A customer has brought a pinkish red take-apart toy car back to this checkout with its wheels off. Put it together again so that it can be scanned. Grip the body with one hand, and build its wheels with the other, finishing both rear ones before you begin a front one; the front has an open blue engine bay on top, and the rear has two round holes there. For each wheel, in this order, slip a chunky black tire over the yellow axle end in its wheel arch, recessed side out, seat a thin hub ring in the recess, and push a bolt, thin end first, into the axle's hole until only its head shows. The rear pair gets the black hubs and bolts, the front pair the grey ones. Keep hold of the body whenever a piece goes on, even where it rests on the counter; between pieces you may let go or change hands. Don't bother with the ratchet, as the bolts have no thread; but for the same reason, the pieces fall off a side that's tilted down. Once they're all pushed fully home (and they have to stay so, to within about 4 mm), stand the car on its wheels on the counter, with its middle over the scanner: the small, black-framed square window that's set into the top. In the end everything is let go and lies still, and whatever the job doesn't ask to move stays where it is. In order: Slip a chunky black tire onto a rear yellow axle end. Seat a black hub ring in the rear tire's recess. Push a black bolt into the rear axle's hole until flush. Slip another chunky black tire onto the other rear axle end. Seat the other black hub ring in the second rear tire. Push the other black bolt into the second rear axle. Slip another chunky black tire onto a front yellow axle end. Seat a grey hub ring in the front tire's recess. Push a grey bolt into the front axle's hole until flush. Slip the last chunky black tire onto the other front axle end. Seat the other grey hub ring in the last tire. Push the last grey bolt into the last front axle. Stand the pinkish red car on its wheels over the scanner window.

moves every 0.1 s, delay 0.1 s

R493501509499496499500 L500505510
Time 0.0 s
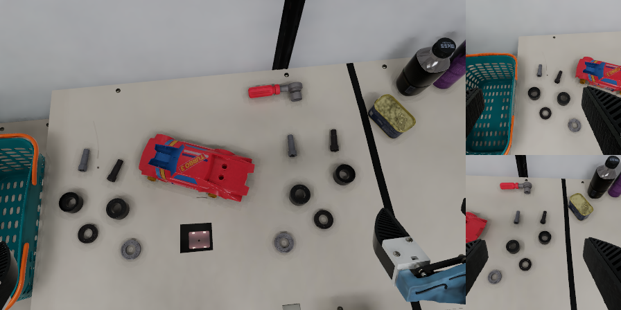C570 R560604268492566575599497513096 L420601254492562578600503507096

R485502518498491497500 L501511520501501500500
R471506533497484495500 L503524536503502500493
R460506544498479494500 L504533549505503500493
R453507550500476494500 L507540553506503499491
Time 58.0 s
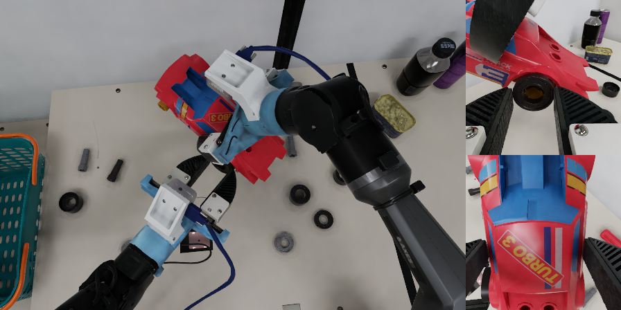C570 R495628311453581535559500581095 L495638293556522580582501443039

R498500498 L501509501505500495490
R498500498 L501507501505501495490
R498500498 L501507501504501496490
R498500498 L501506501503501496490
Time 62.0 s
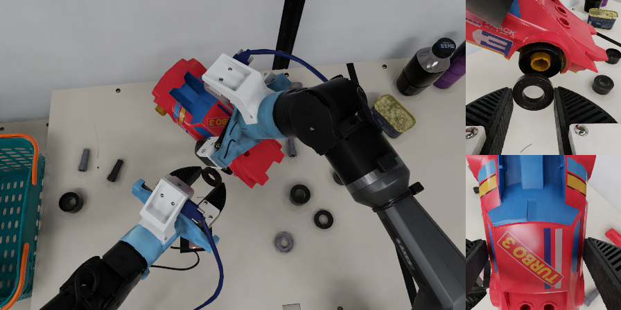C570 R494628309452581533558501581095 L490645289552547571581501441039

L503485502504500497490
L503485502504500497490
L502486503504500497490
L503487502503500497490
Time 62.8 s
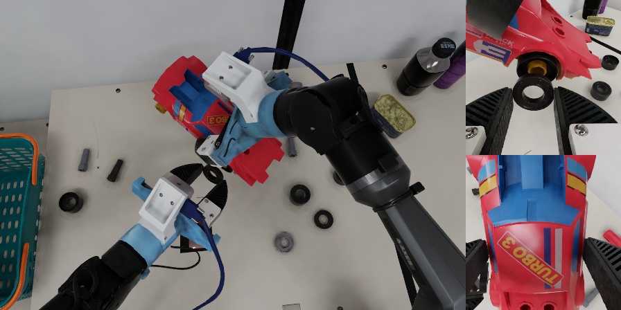C570 R494627310452581534559501581095 L491642289553543573581501441039

hold
hold
hold
hold
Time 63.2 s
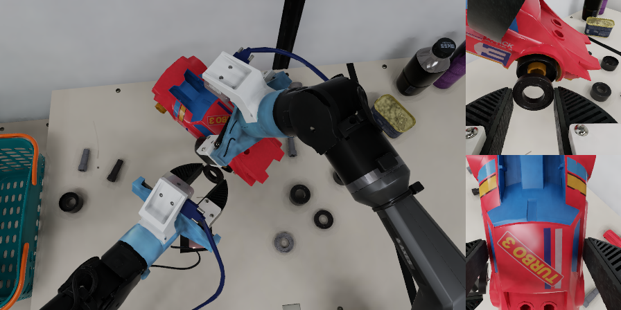C570 R494627310452581534559501581095 L491642289553543573581501441039

hold
L501500500
L503500501499501500490
L504499502
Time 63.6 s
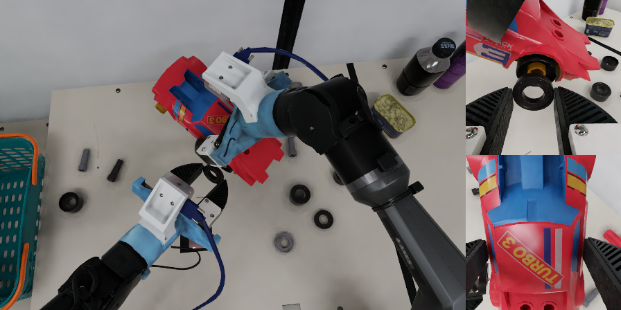C570 R494627310452581534559501581095 L491641289553543573580501441039

L504500502499501501490
L503503503
L502506503497500502490
L502508503497500502490
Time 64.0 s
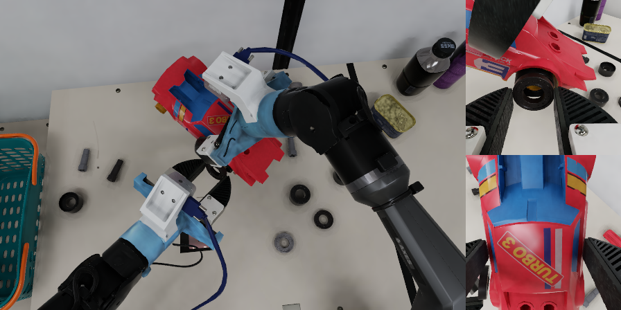C570 R494627310452581534559501581095 L492639291554541573580501440039

L502508502497500502490
L501508502497500502490
L501507502497500502490
L501506501497500502490
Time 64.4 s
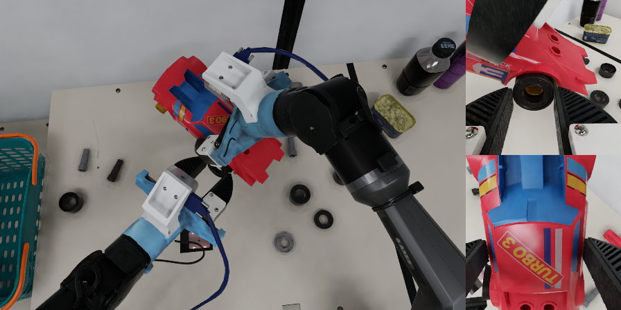C570 R494627310452581534559501581095 L493638291554542573580501440039

L501505501497500502490
L501503501
L501502501
L501501502500500500490
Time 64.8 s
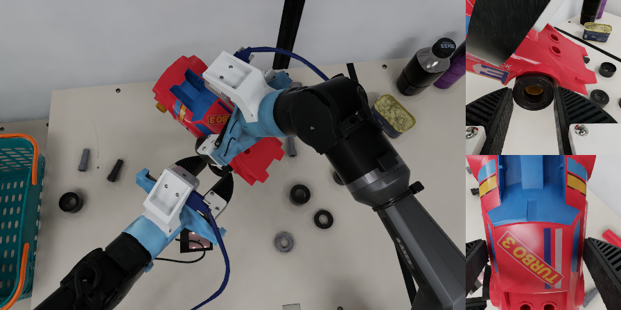C570 R494627310452581534559500581095 L493638292554543572580501440039

L501500502502500498490
L502501502504499496490
L502501503506498495490
L502502503508497494490
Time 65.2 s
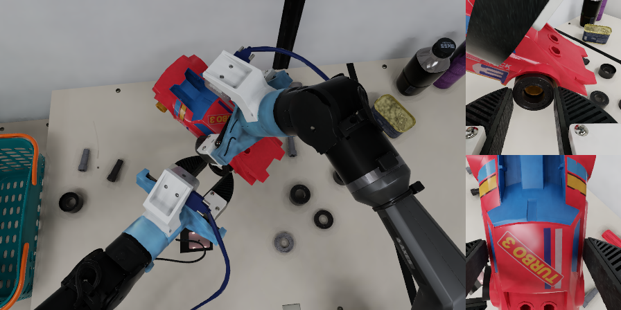C570 R494627310452581535559500581095 L493638292554540574580501440039

L502503503508497494490
L501505502507498495490
L501507502505499497490
R499501498 L501509502504499497490
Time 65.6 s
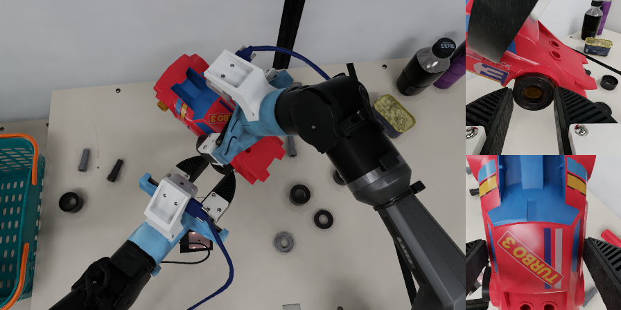C570 R494627311452581535559500581095 L494638293555530578582501442039

R499501498 L501512501503500497490
R499501498 L501511501504500496490
R499501497 L501511501505500496490
R499501497 L500509501505500496490
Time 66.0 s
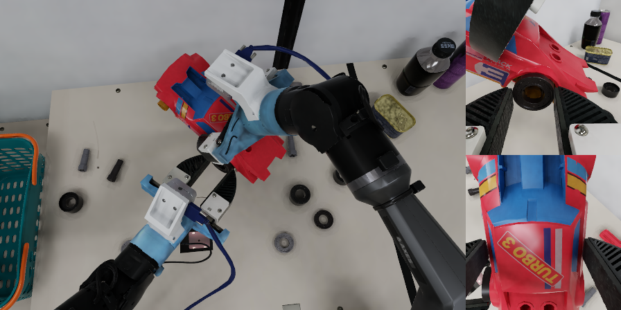C570 R495627311453581535559499581095 L495639293556522580582501443039

R499501497 L501507501505500495490
R499501497 L501507501504500496490
R499501497 L500506500504500496490
R499501497 L500506500502501498490
